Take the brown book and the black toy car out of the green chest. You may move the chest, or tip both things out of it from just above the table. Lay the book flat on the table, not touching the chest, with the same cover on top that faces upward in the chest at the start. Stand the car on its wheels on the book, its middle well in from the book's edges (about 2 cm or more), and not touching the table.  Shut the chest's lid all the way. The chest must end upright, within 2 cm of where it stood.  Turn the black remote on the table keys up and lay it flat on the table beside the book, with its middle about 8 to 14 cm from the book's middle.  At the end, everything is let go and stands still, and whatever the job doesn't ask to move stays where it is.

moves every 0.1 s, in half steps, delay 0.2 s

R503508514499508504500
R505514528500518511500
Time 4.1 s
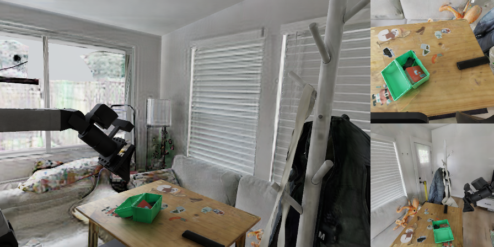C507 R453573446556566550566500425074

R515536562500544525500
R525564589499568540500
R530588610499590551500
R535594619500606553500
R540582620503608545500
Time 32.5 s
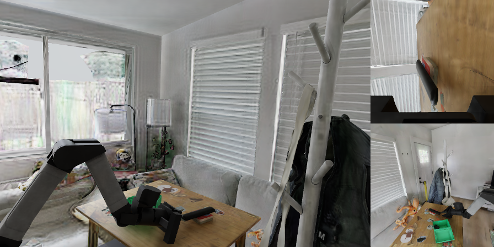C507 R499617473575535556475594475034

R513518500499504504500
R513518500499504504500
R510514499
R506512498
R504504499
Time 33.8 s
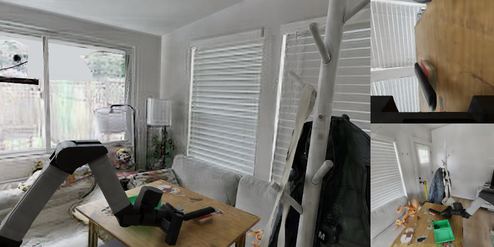C507 R501619473576536555473593476034

R522506514
R522506515
R523506517
R523506517
R523504517502502499500
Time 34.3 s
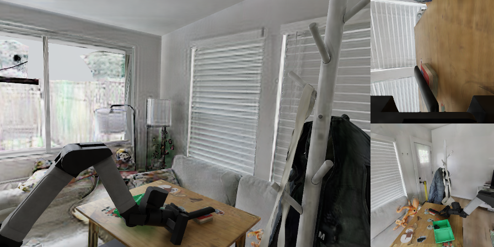C507 R505620475576536555473593476034

R519504517
R516504516
R507504513
R501502508
R498502505500498500495
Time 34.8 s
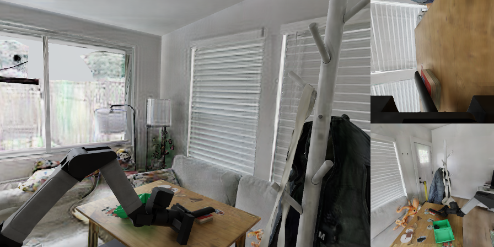C507 R511621478576535554473593477034

R498502505500498500495
R496502508500498500493
R494500508500498500493
R496500506500498500493
R497502503500498500493
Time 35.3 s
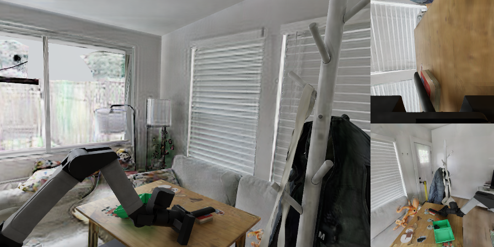C507 R511621478577535554473593477023

R498502501500500500495
R496504501498500501493
R493510498499498503493
R493510498499498503495
R493510498499498503495
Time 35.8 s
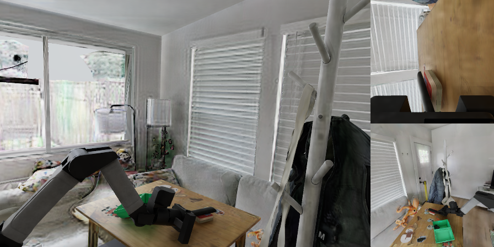C507 R512620478577534554474594478018

R495510498496500501507
R495510498
R495510498
R495510498
R493510498
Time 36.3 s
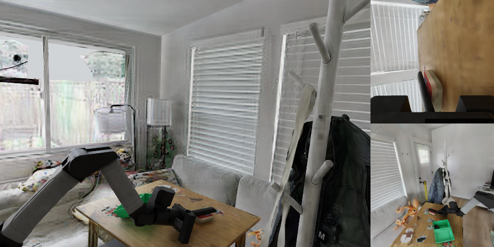C507 R512620478577534554474594478018

R495510498
R495508498
R495508498
R496508499
R496508499
R495508498
R496508499
R496508499
R496506499
R496506499
R497504499
R498504501
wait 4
R500486500502500499490
R500468500504500494490
R501426502509500488490
R505388502512500481490
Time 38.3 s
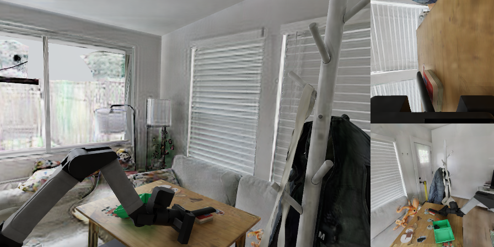C507 R511620478577534554474594477018

R511358502512498475490
R516344503510498469489
R524360496489490455491
R535352492474482437495
R548348485450474418495
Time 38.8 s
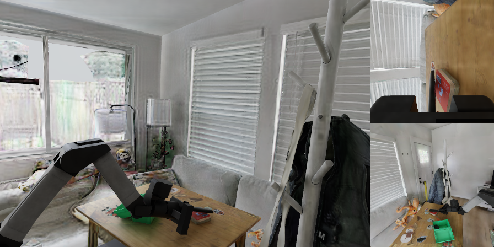C507 R509613478577533554478594473010

R560346483433466407495
R569348474419460395491
R575350467410456387491
R575354467403454381491
R575356467403452379491
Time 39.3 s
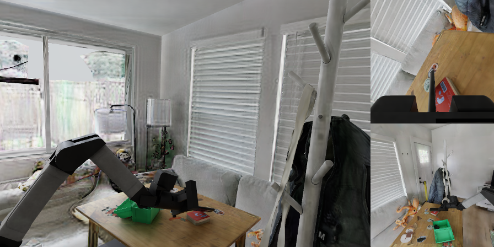C507 R512611474574535558518572433010

R578360469402452377491
R582362467400452376491
R586370466400452376491
R588374467400452376491
R589384469403452379491
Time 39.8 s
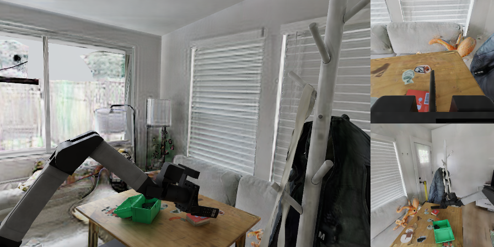C507 R519610467570537561567493426010

R587398470402452382491
R583412471409458392491
R581422472416460398491
R572426477431466412491
R566428481443470422491
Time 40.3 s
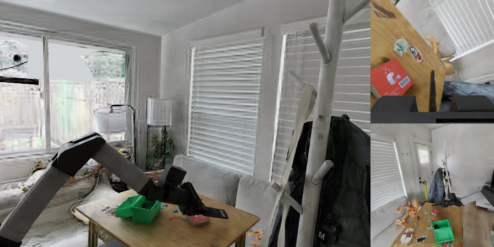C507 R528607462569538561559421484010

R555444487463478443491
R549462494479486459491
R540466494492492471491
R536466494502496480491
R530470489508500487491
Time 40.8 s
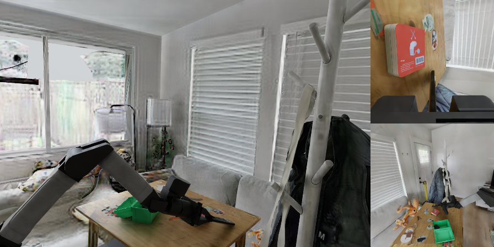C507 R532612459568541560533409525010

R527480486510502492491
R524488485508504497540
R521496482505504502540
R521500482499504509539
R527482486495504510518
